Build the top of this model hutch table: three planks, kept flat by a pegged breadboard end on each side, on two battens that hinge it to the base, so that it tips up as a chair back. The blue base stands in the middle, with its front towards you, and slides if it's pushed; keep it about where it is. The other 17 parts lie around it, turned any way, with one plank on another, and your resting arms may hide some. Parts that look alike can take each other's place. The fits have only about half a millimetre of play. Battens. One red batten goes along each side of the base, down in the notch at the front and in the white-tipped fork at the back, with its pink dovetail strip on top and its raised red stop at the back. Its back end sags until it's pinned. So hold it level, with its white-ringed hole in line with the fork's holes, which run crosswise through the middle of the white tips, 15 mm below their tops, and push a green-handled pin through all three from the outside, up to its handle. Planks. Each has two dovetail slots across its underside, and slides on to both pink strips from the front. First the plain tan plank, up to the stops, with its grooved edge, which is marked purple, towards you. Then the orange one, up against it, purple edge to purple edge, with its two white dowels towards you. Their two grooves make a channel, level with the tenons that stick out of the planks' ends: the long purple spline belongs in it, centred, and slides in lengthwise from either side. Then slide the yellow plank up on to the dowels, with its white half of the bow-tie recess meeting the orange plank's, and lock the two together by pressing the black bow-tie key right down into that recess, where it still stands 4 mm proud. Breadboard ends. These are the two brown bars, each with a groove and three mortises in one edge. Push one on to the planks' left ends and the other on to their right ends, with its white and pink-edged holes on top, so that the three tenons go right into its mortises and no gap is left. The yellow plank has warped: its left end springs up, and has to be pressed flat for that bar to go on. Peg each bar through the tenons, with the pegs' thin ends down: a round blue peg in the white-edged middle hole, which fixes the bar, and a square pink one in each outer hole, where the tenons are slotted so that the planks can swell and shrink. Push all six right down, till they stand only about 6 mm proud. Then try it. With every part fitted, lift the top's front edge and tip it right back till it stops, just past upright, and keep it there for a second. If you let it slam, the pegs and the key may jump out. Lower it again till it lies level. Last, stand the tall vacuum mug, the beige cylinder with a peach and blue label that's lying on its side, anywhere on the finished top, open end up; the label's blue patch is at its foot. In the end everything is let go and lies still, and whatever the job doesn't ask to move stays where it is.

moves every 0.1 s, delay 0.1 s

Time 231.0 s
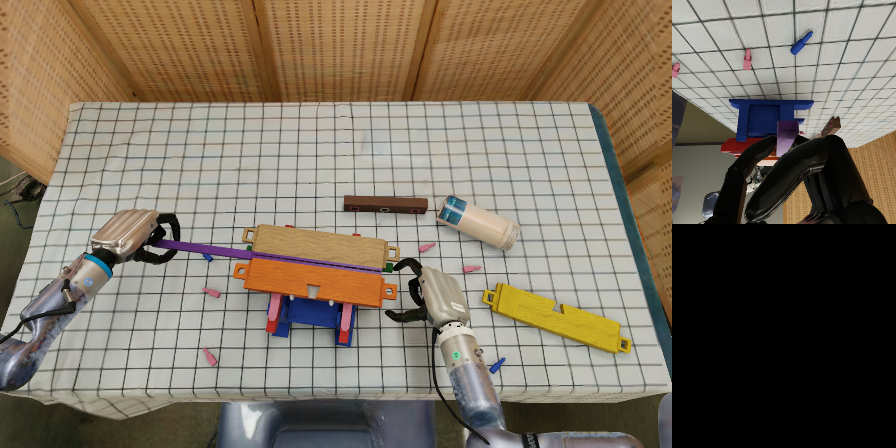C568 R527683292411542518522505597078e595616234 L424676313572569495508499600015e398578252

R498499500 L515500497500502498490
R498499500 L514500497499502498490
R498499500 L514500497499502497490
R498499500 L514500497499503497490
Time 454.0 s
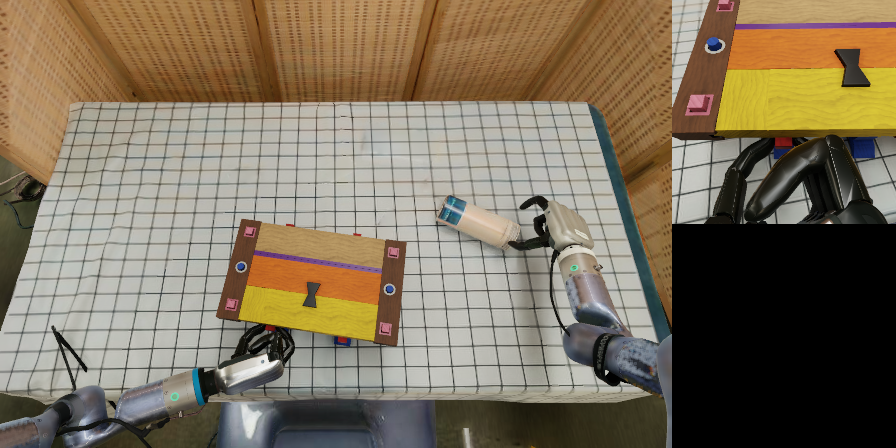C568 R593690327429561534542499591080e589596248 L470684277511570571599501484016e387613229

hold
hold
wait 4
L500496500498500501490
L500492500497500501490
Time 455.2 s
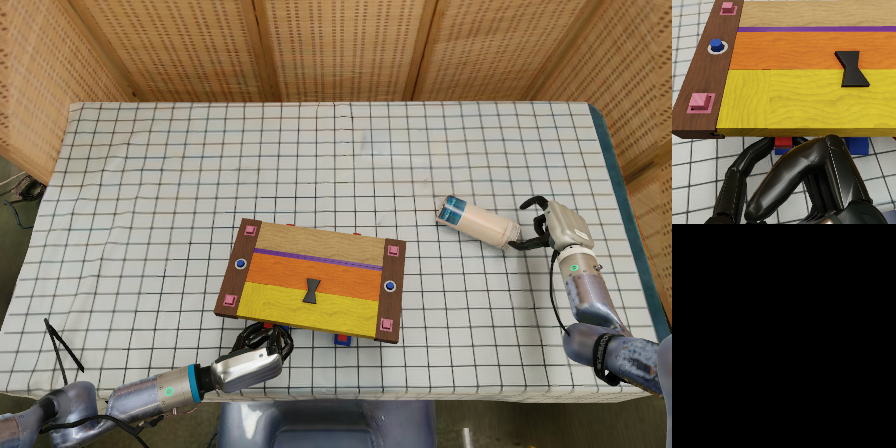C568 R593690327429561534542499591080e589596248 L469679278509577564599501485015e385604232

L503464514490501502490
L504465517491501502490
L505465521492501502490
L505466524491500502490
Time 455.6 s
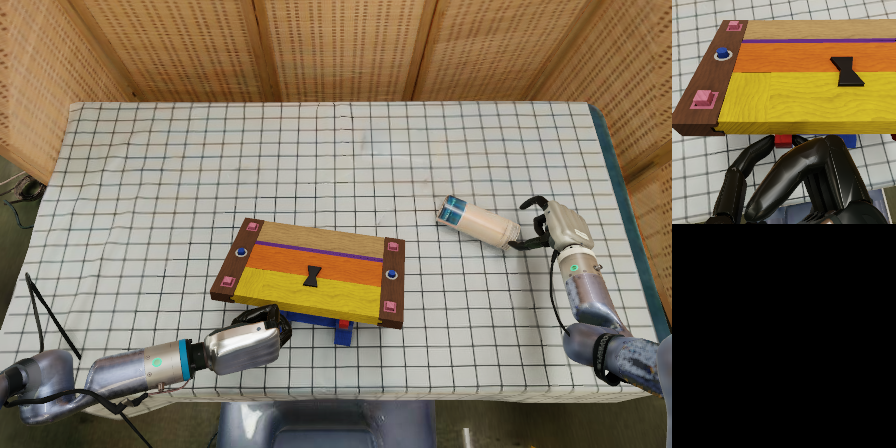C568 R593690327429561534542499591080e589596248 L470666283507588547599500484016e387584240

L506468528492501502490
L506471530493501502490
L506474532493501502490
L506477534492501502490
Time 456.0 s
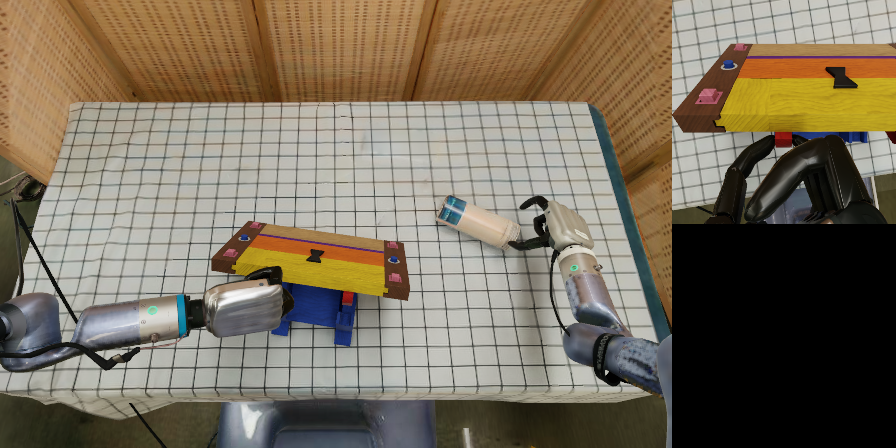C568 R593690327429561534542499591080e589596248 L472656292505595531599500485016e396570247

L507481536492501503490
L507485535492501503490
L505491524497501502490
L505495520498501501490
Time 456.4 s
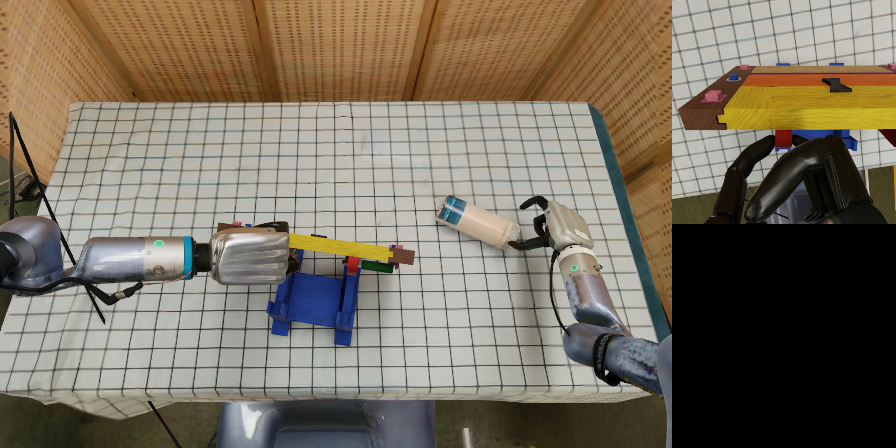C568 R593690327429561534542499591080e589596248 L474650304502598520599501484016e406565254

L505496518495500501490
L505496519496501501490
L504498516497501501490
L504499513497500501490
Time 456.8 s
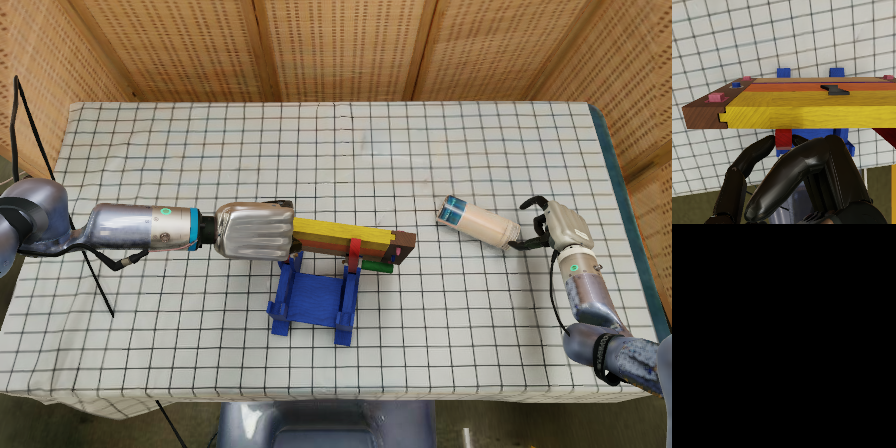C568 R593690327429561534542499591080e589596248 L475649310501599512599500484015e411567257

L504499511
L503499507499501500490
L503499506
L503500507498500500490
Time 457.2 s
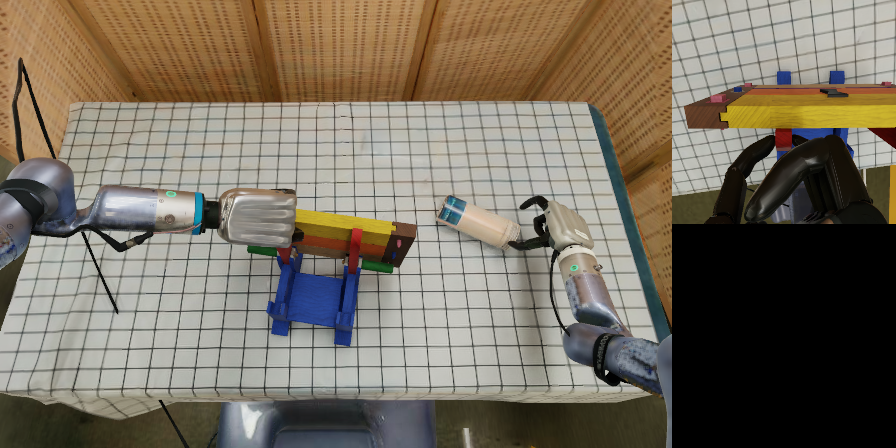C568 R593690327429561534542499591080e589596248 L475649313501600509599501484015e414569259

L503500508498500501490
L503500508498500501490
L503500505
L502500503
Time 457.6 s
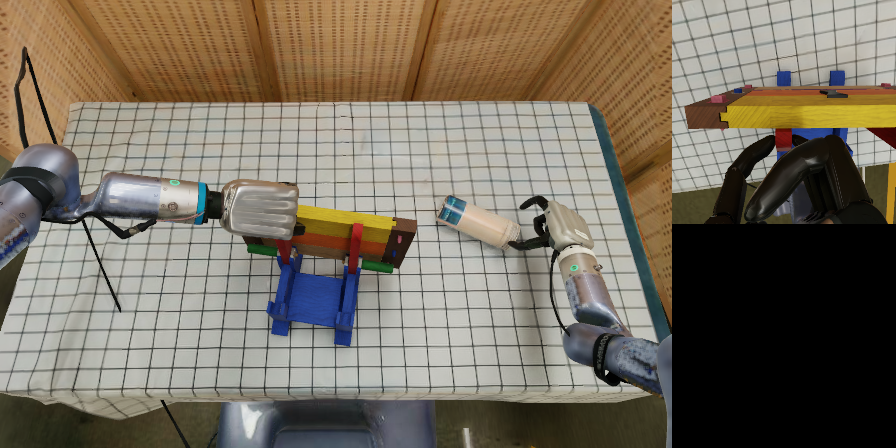C568 R593690327429561534542499591080e589596248 L475649315500600505599501484015e416571261

L502500503
L502500503
L502500502
L502500502
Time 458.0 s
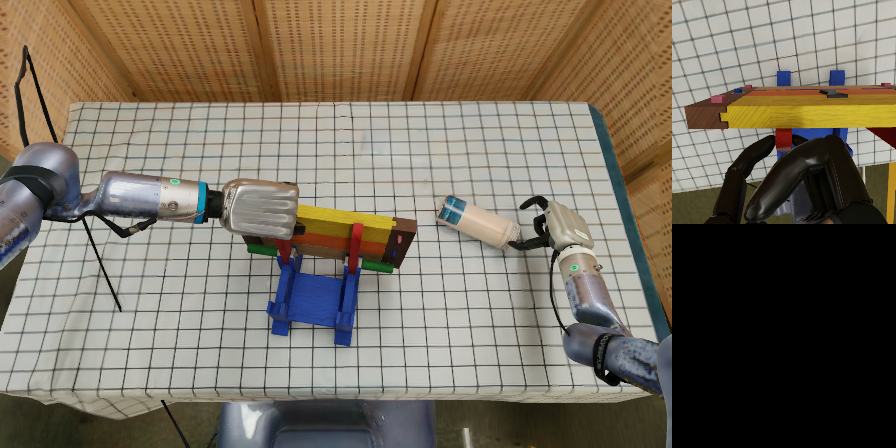C568 R593690327429561534542499591080e589596248 L476649315500600505599501483015e416572261

L502500503
L502500503
L502500502
L502500502
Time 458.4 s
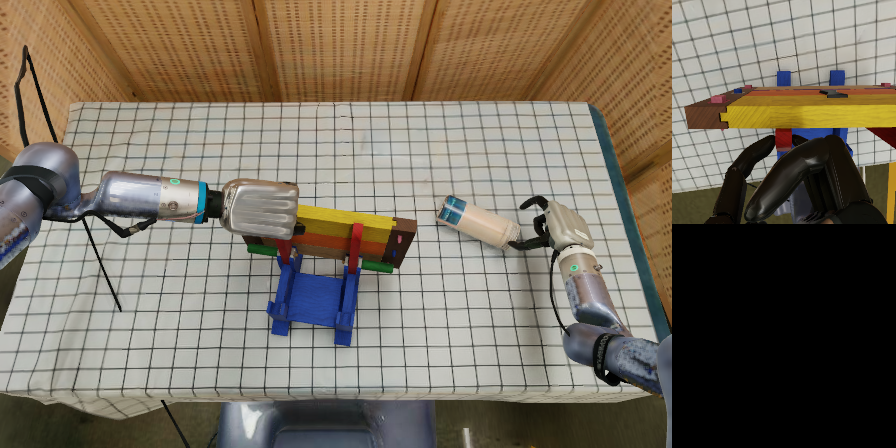C568 R593690327429561534542499591080e589596248 L476649315500600505599501483015e416572261

L502500502
L502500502
L502500502
L502500503
L502500502
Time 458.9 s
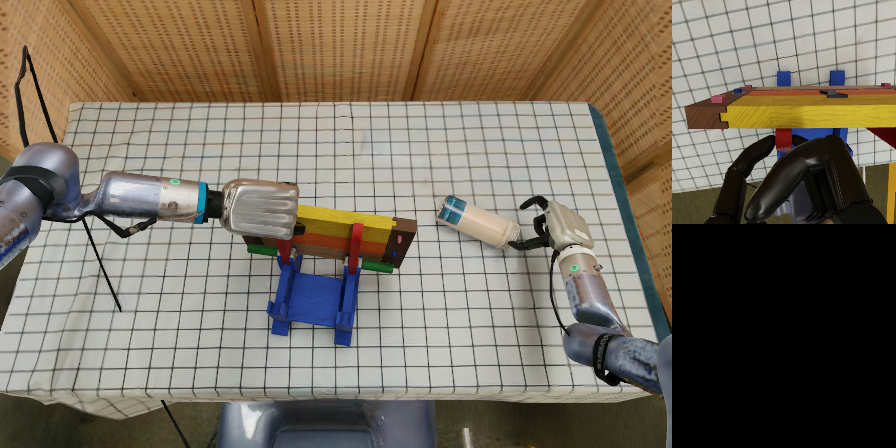C568 R593690327429561534542499591080e589596248 L476649315500600505599501483015e416572261

L502500502
L502500502
L502500502
L502500502
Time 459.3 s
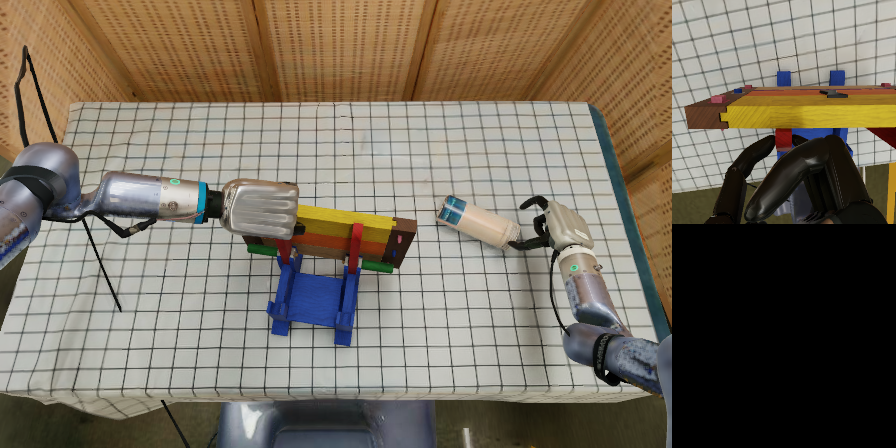C568 R593690327429561534542499591080e589596248 L476649315500600505599501484015e416572261

L502500502
L502500502
L502500502
L502500502
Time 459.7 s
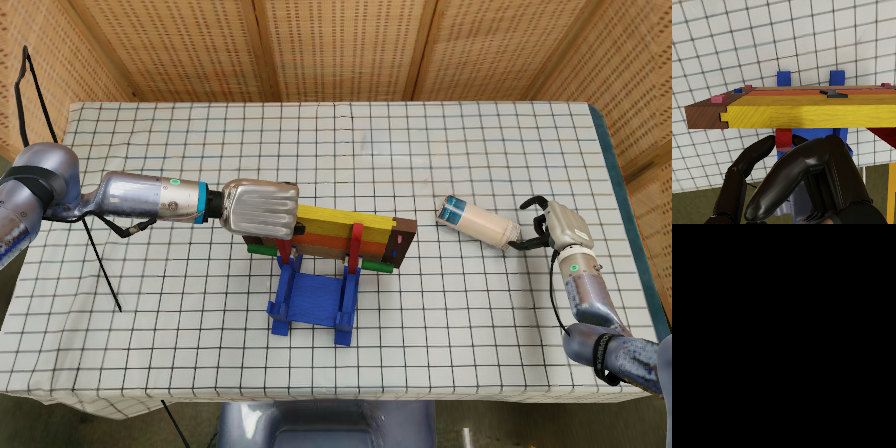C568 R593690327429561534542499591080e589596248 L476649315500600505599501484015e416571261

L502500502
L500499497503499499490
L498498492505499499490
L497499485505499499490
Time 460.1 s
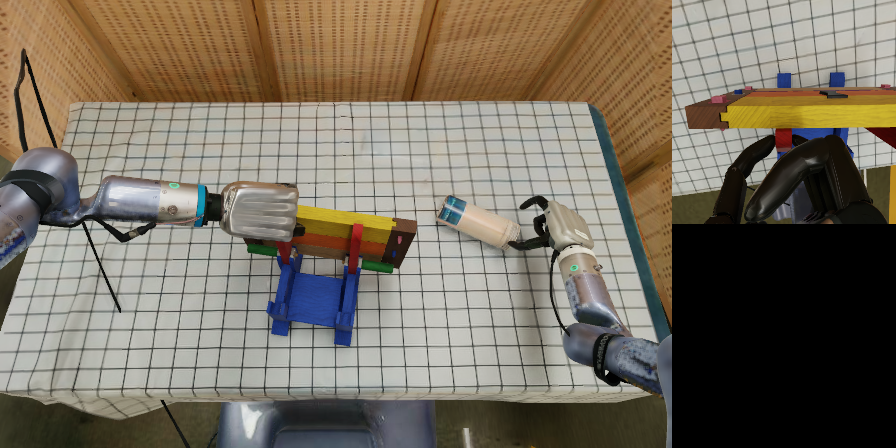C568 R593690327429561534542499591080e589596248 L475649314501600510599501484015e414569259

L497499480506499498490
L495502473508499498490
L494505468509499498490
L494509466508499498490
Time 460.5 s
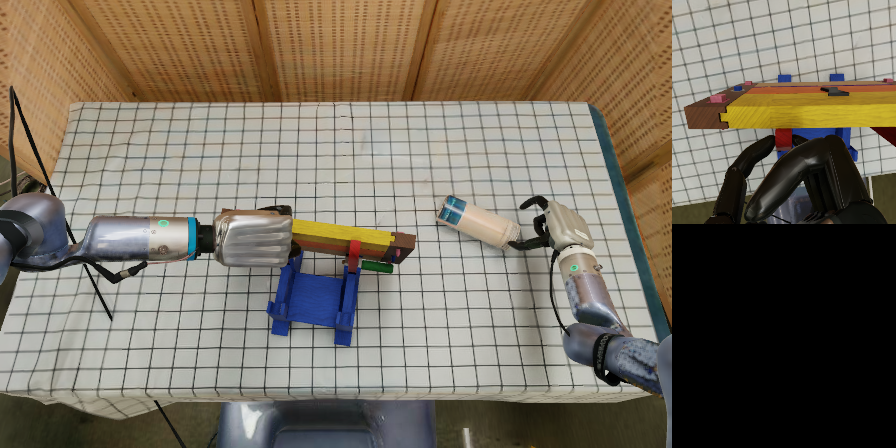C568 R593690327429561534542499591080e589596248 L474650305503597524599502483015e405566253

L494512466508499497490
L495517467509499497490
L496520468508499498490
L496523471508498498490
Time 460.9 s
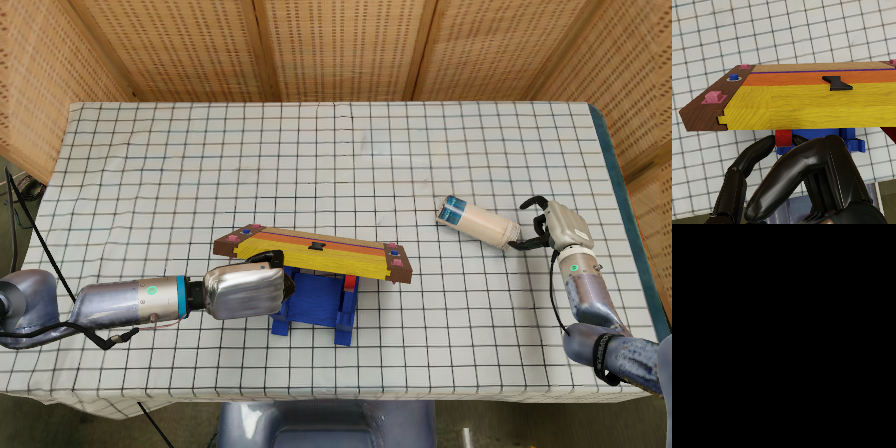C568 R593690327429561534542499591080e589596248 L472655294505592538598501483016e395570247

L496525473508498497490
L497528476508499497490
L497529479509499498490
L498531483510499498490
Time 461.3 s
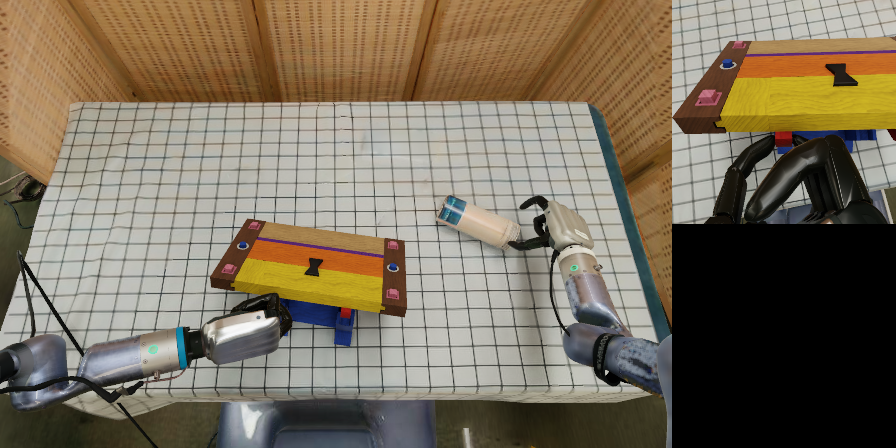C568 R593690327429561534542499591080e589596248 L470664283508585553599502483016e387584240

L499530486509499497490
L499520492504499498490
L500516496504499498490
L500515497506500498490
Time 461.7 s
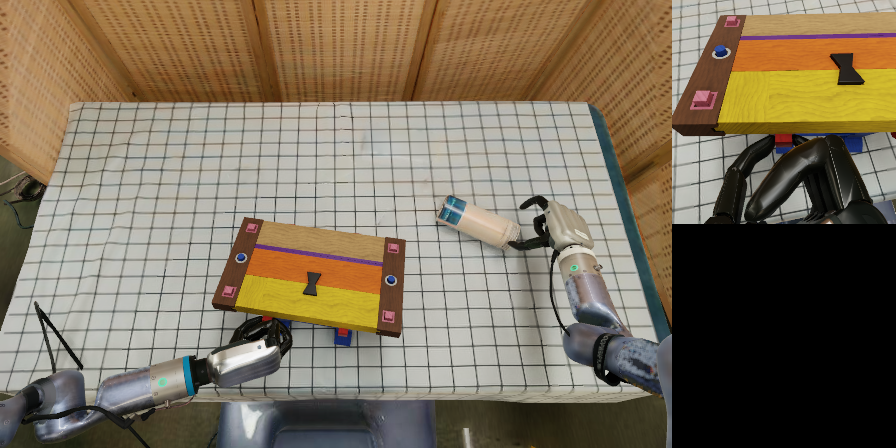C568 R593690327429561534542499591080e589596248 L470675278509577563599501483016e385600234

L501515497505499498490
L501509499503499499490
L501507500502500499490
L500506500503500499490
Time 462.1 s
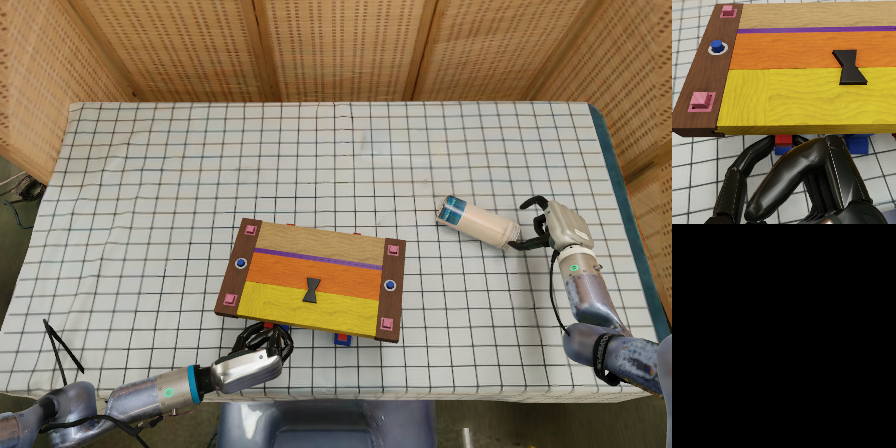C568 R593690327429561534542499591080e589596248 L469680277510574566599501484016e386607232

L501506500503500499490
L501506500502500499490
L501506500503500499490
L501508500
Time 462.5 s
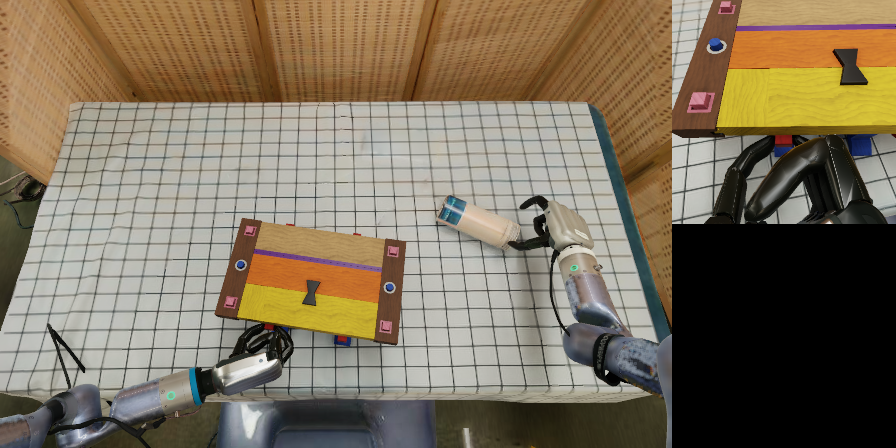C568 R593690327429561534542499591080e589596248 L469682277511571569599501484016e387610231

L501505500502500499490
hold
hold
hold
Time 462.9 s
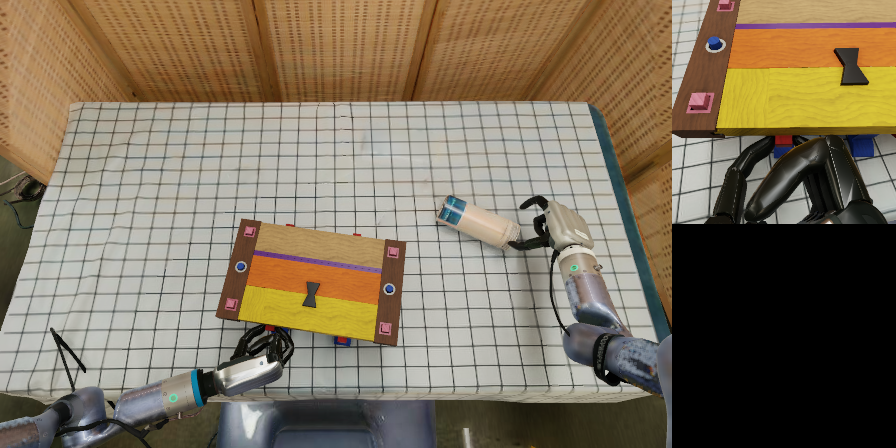C568 R593690327429561534542499591080e589596248 L469684277512569571599500484016e388613230

hold
L501501501500500501524
L501501501500500501524
L501501501499500500514
L499500502500499500505
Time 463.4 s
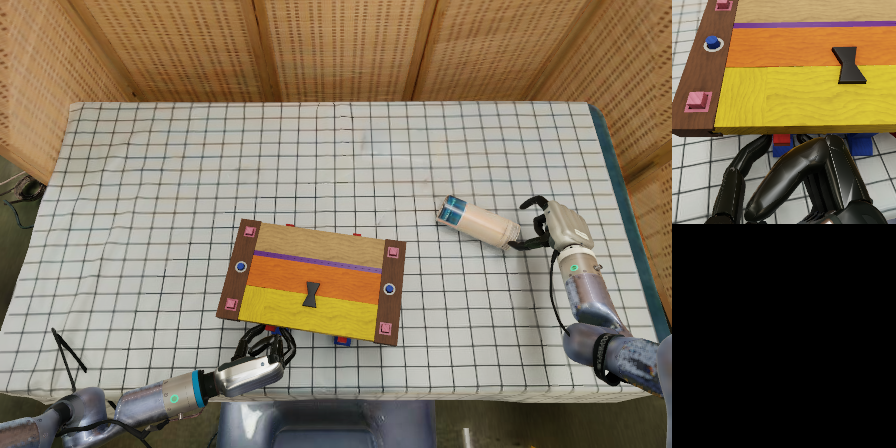C568 R593690327429561534542499591080e589596248 L470684276512570571599500483028e388613230

hold
hold
hold
hold
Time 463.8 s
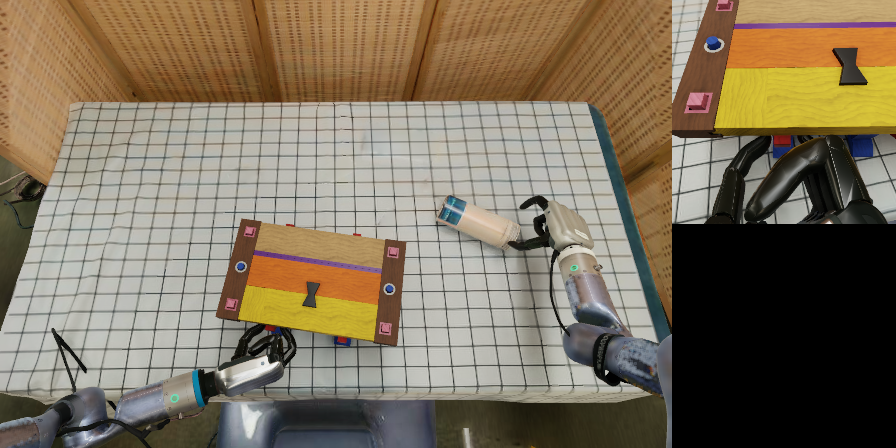C568 R593690327429561534542499591081e589596248 L470684277511569571599500484028e388613229

hold
L499500495
L498500491
L497500489
L498501493
L499501494
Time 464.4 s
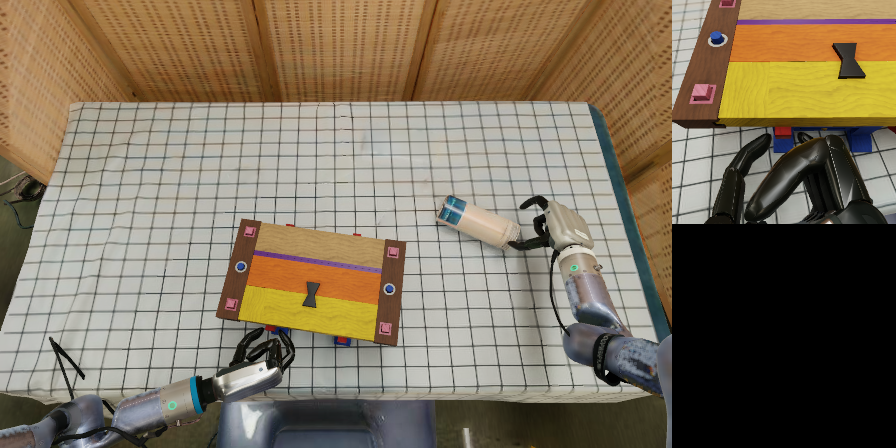C568 R593690327429561534542499591081e589596248 L469684274511569571599500484028e387613228

L499500493
L498500491
L498500491
L498501493
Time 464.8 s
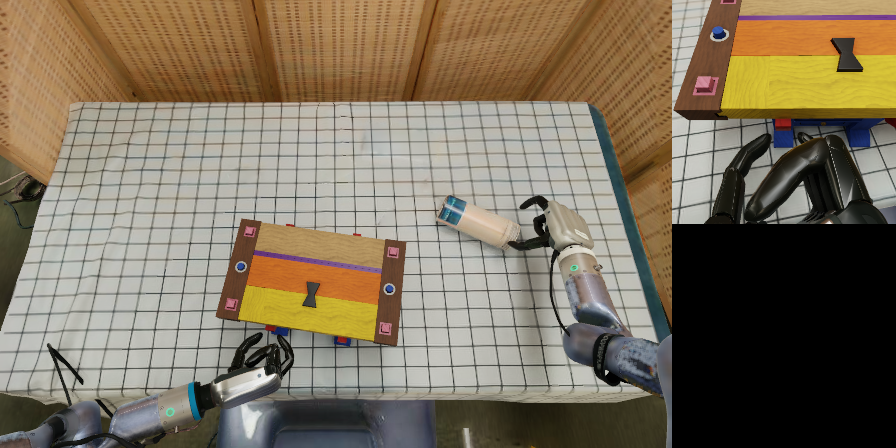C568 R593690327429561534542499591081e589596248 L469683271511569571599500484028e386613226

L499501496
hold
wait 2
R500507499
R501514498
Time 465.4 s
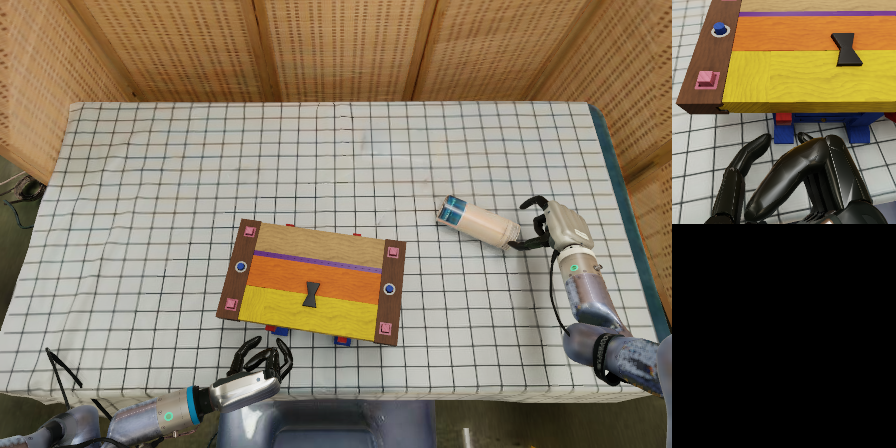C568 R593691327429561534542499591081e589598248 L468684271511569571599501484028e386613226

R501518498
R501515499
R501511499
R501509500
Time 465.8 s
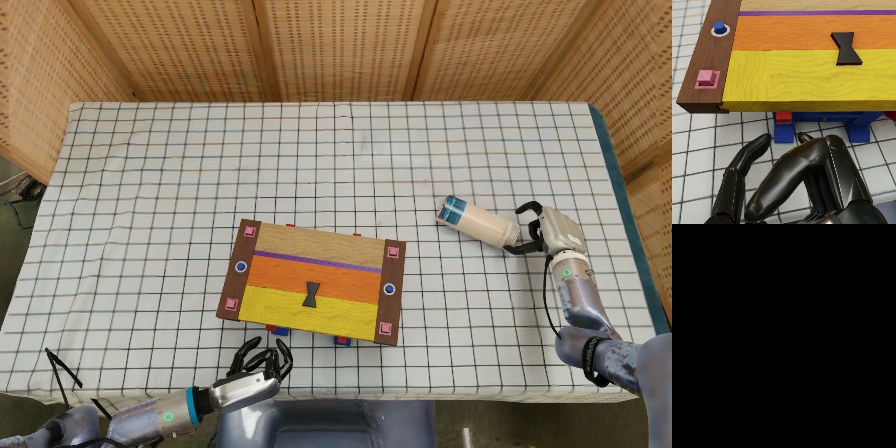C568 R593696327429561534542499591081e588603248 L468684270511569571599501484028e386613226

R501508500
R500506499
R501506499
R501507499
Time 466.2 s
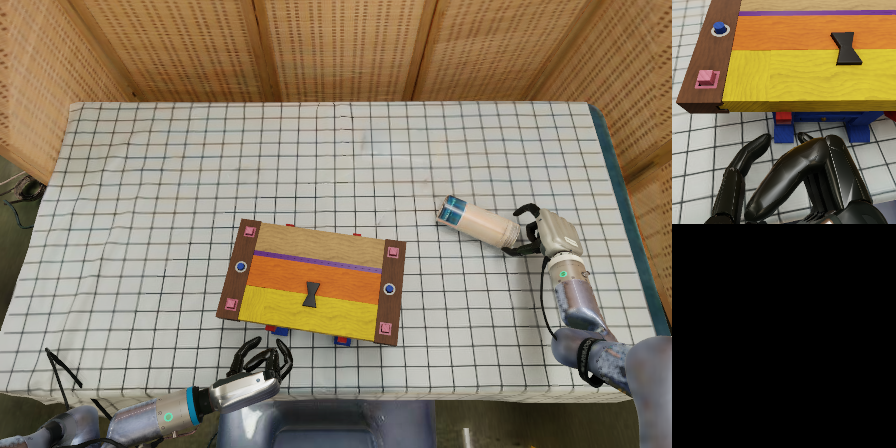C568 R593699327429561534542499591081e588605247 L468684270511569571599500484028e386613226

R501507499
R501505499
R501505500
R500504499
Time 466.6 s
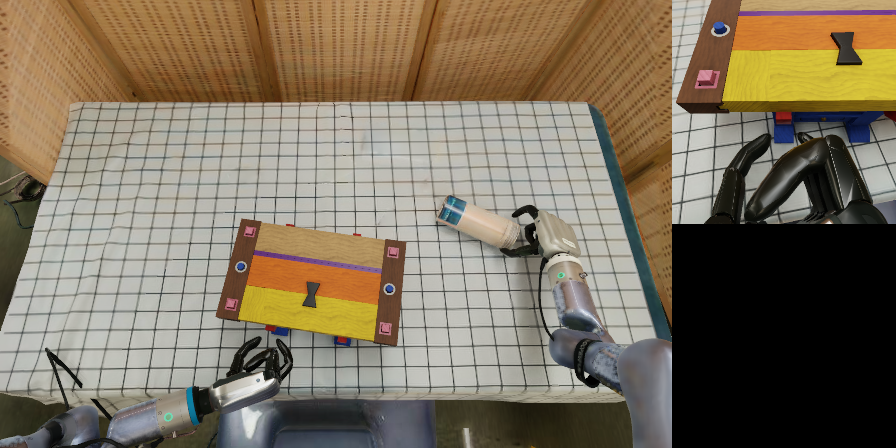C568 R594701327429561534542499591081e587607247 L468684270511569571599500484028e386613226

R500502499
hold
hold
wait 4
R501501499500500500464
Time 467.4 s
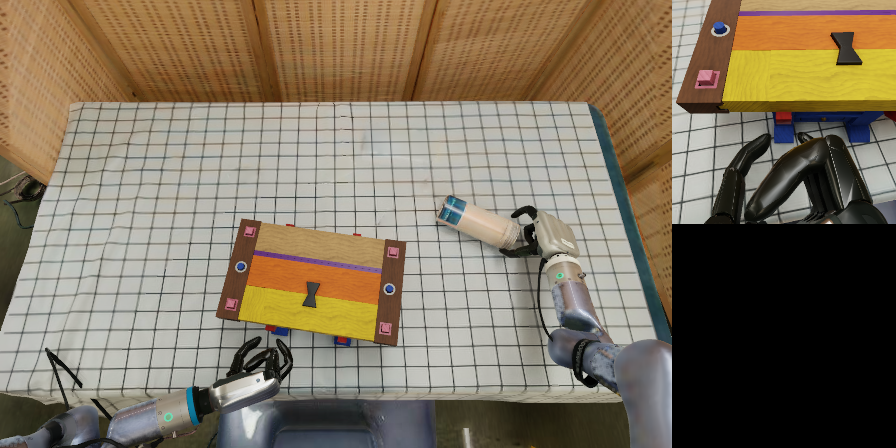C568 R593701327429561534542499591081e587608247 L468684270511569571599500484028e386613226

R501501500500500500464
R500500500500500500487
R499500500500500500491
R499500500500500500491
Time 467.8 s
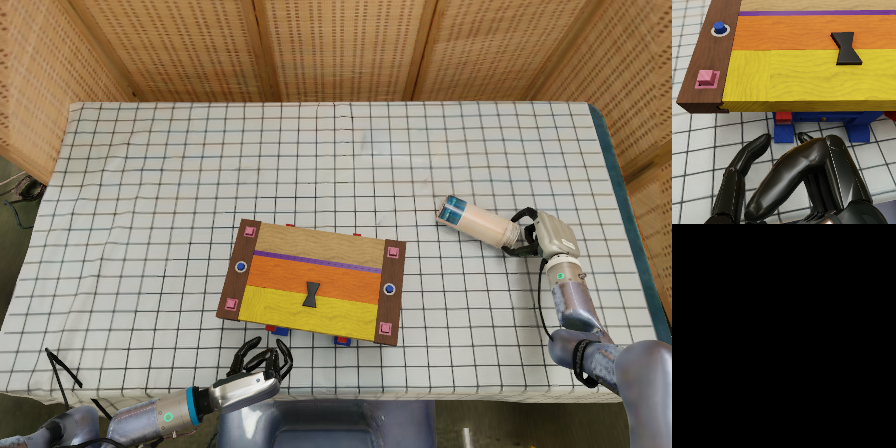C568 R594701327429561534542499591062e587608247 L468684270511569571599500484028e386613226

R500500500500500500491
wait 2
R493488504498498492490
R486476509496497485490
R479470512496497484490
R481471512496498484490
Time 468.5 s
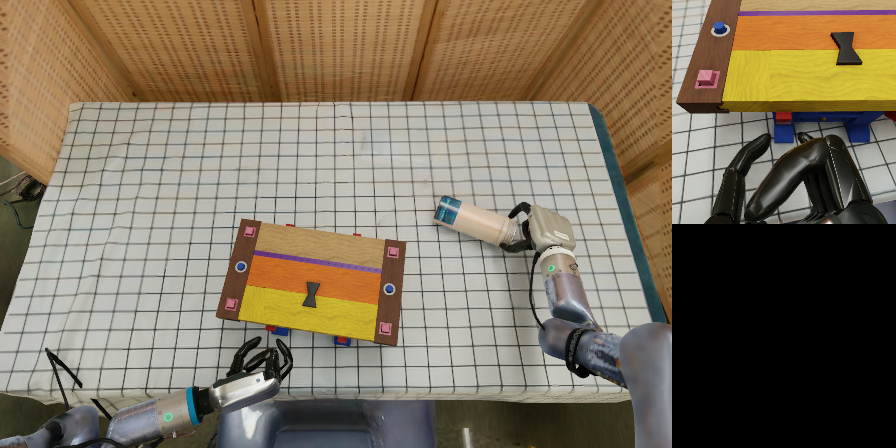C568 R590697328438574528538497592063e584600252 L468684270511569571599500484028e386613226

R482472511496498484490
R482473511496497483490
R482475511496497483490
R482476511496497483490
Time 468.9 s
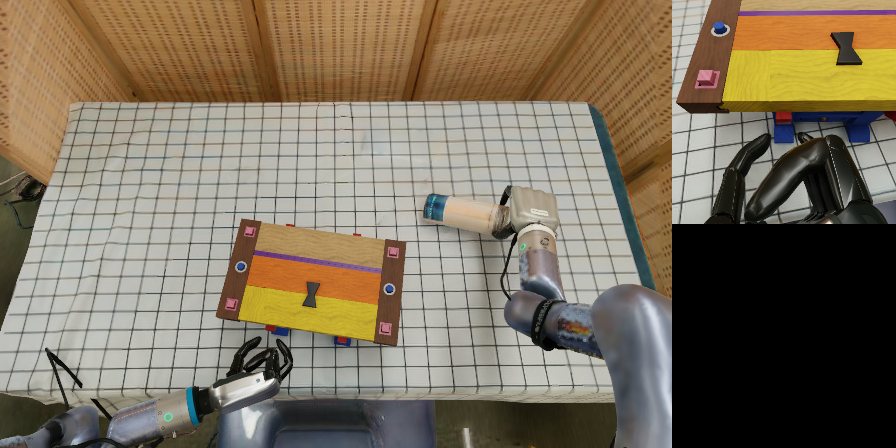C568 R583687331458589519533495594063e571588260 L468684270511569571599500484028e386613226

R482477511496497483490
R481479511496497483490
R480481511496497483490
R481482512497497483490
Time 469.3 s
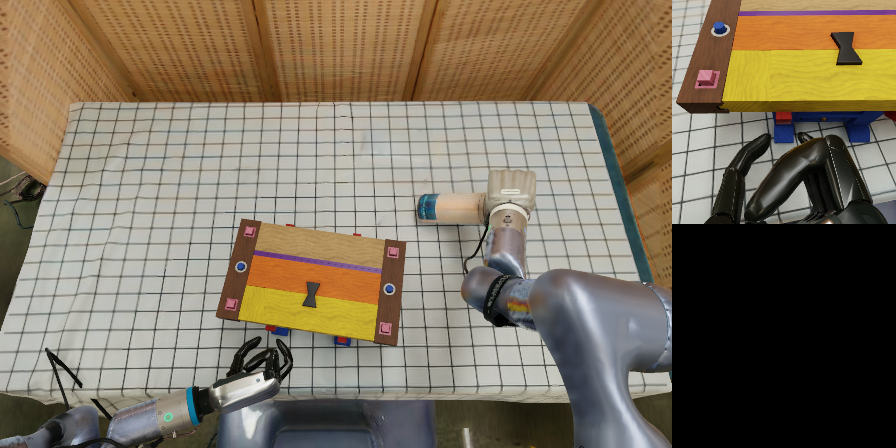C568 R576679334483598510526495596063e555581264 L468684270511569571599500484028e386613226

R481483512497497483490
R481484511496497483490
R481487512496497483490
R481489512497497483490
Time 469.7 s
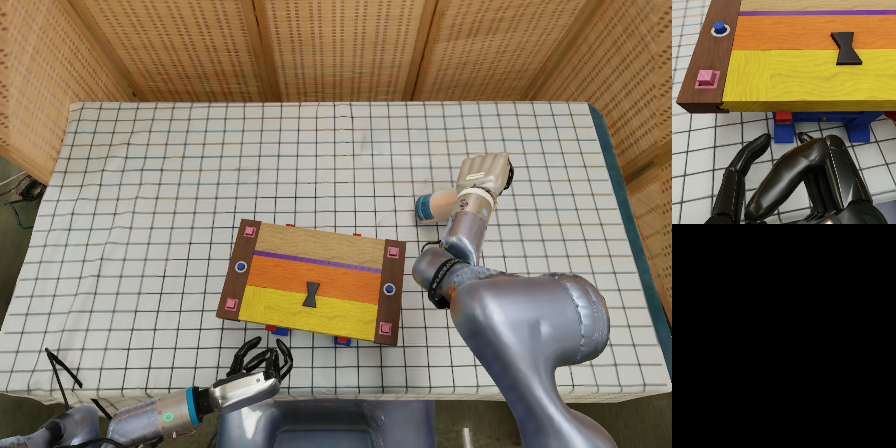C568 R568673338513599501519496598063e539582264 L468684270511569571599500484028e386613226

R480491511497497483490
R481492511497497483490e479520497
R482494511497497484490e483524496
R483497509498498487490
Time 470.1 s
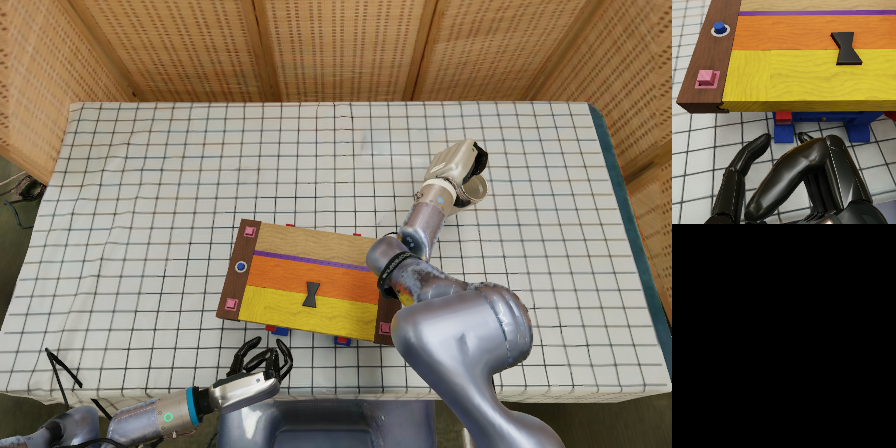C568 R561670342539592496512499599063e529588263 L468684270511569571599500484028e386613226

R487498507499499491490
R494487504501500497490
R499477502
R501480502
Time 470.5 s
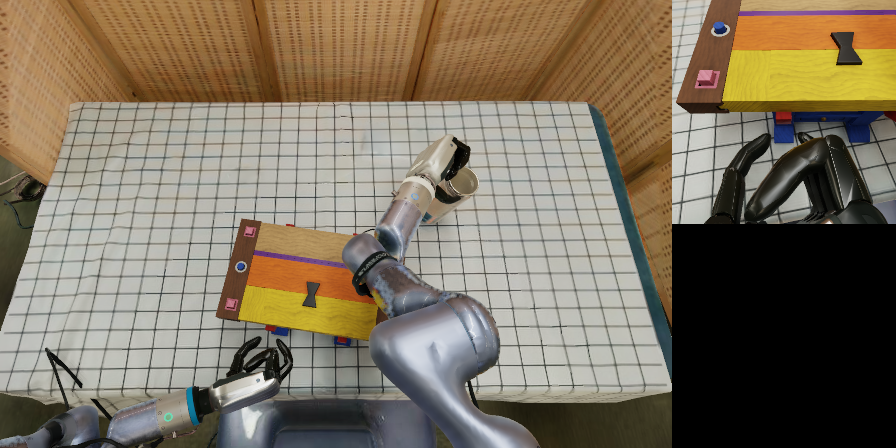C568 R558668343545589495511500599063e525592262 L468684270511569571599500484028e386613226

R500492502
hold
hold
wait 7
R500489500 L491497498497498499500
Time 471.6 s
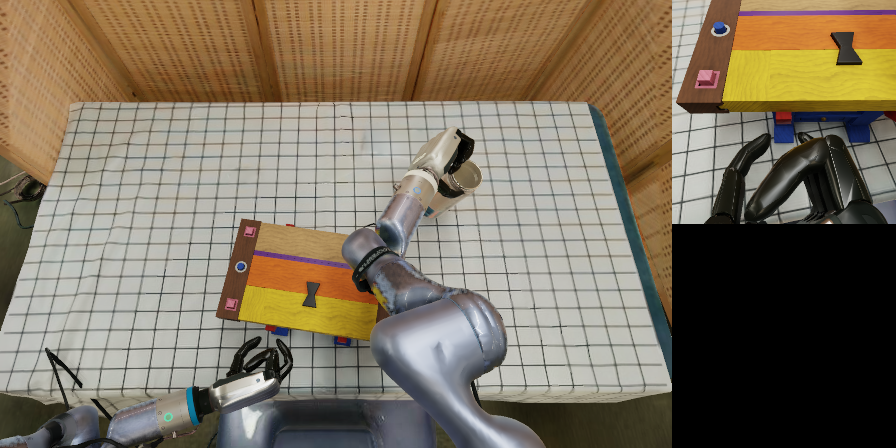C568 R558665343545589496511499599063e525587262 L468684270511569571599500484028e385612225

R500479500 L482493496495495497500
R493469500 L473493499493492495500
R487467497500499499490 L469494502491490494500
R485470497 L471495504492490495500
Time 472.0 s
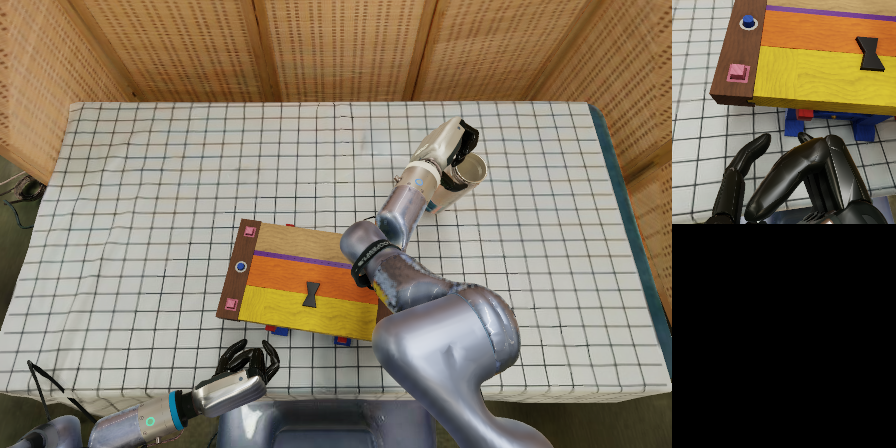C568 R557656343546589496511499599063e525581261 L461681270510575566600494492028e383610223

R483472496500499498490 L473496504493491496500
R479472495500499498490 L473495503493491495500
R475471495500498498490 L472495504493491495500
R475472492 L472495504492491495500
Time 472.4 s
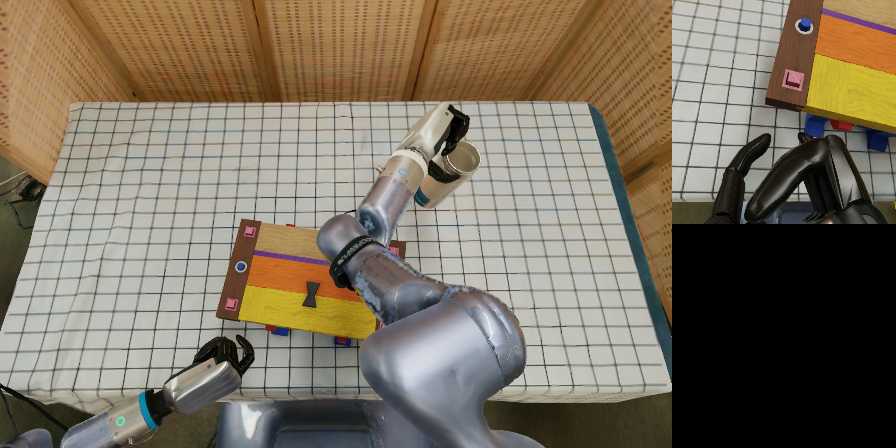C568 R548643341549587496509499600063e521572257 L449679271507582557599485508028e380605219

R475475489500498498490e494484492 L473495504492491495500
R474476489500498498490e494486492 L473495504493491495500
R473479486500498498490 L474495504493491495500
R472480483500498498490 L474495504492491495500
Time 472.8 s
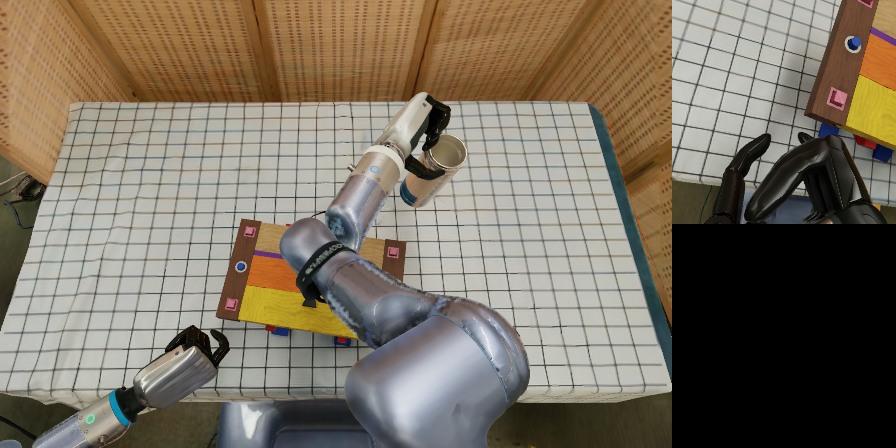C568 R539634337552585497507499600063e519566254 L440677272508587549596479521028e378602216

R473483481500498497490 L475495503492491495500
R474486478500498497490 L477494503493491495500
R475490475500498497490 L477495504493491494500
R475492474500498498490 L477495504492491494500
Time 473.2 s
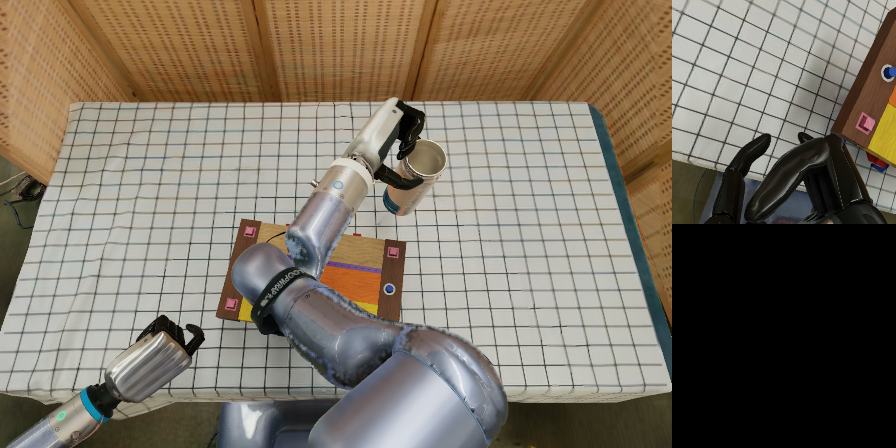C568 R528628327556583499504499600063e512562248 L429675274510591539589474538029e376597214

R476495473500498498490 L477495504492491495500
R476498471500498498490 L478494504493491495500
R477499470499498497490e488500489 L479495504493491495500
R478500470499498497490e489501490 L481495503492491495500
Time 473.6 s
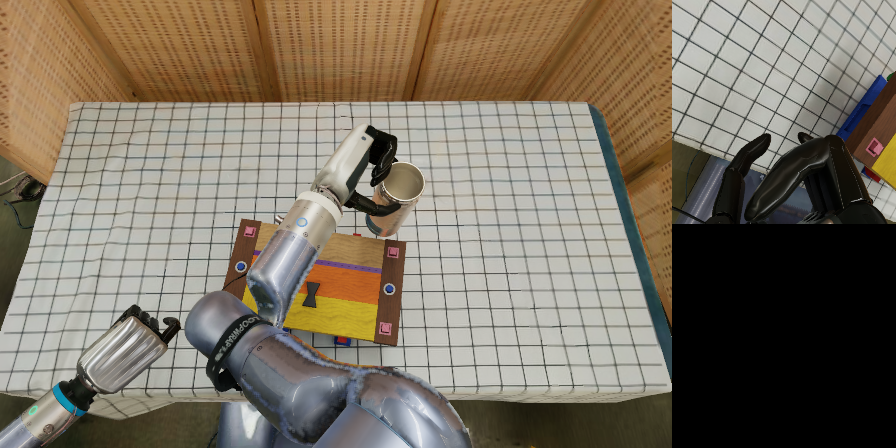C568 R518626316558582500502499600062e506560242 L420673275514594530581472552029e375592213

R478502470500498497490 L481495503492491496500
R479503469500498498490 L481496503492491496500
R480505469500498498490 L482496504492491495500
R480506470500498498490 L483495504492491495500
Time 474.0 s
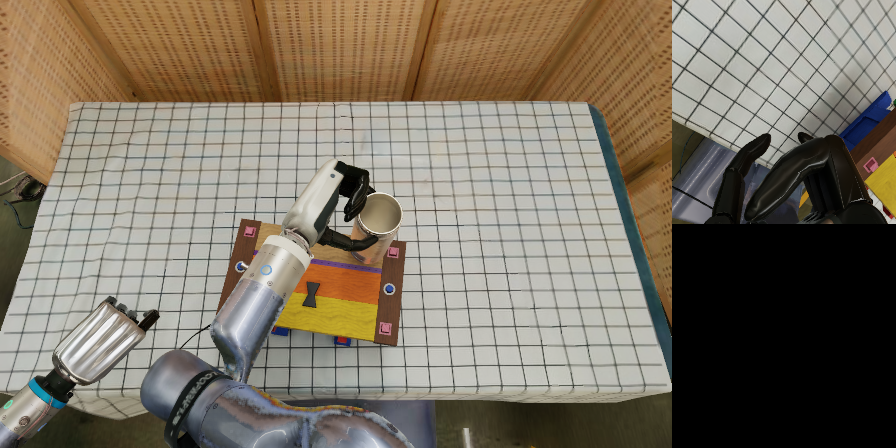C568 R511627305560580501500499600062e502561237 L414671276517596522572473563029e375587212

R481507471500498498490 L485494505492492495500
R486511479 L483493505491490494500
R490517485e491516497 L480493506489488493500
R496514492e495513502 L480493506488487493500
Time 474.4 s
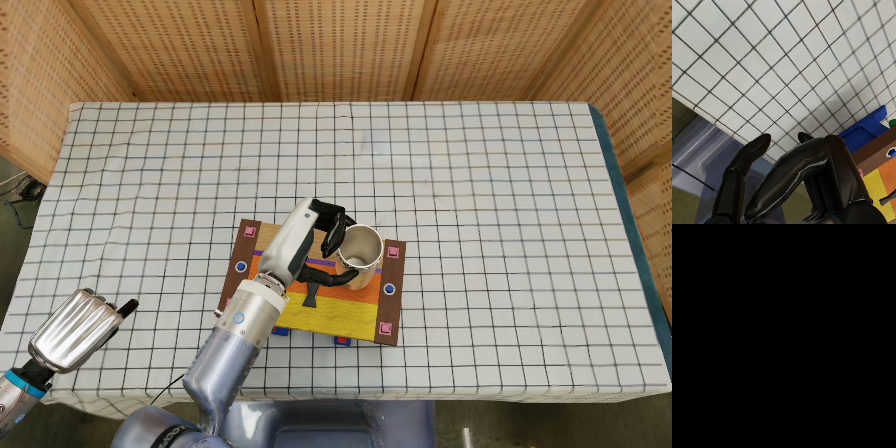C568 R504632294562579502498499600062e496565232 L406668278526596511557476578029e375579213

R499509498 L481492506489487493500
R501505501 L483492505489487493500
R500506501 L484492506489488493500
R500503501 L490495504493493496500
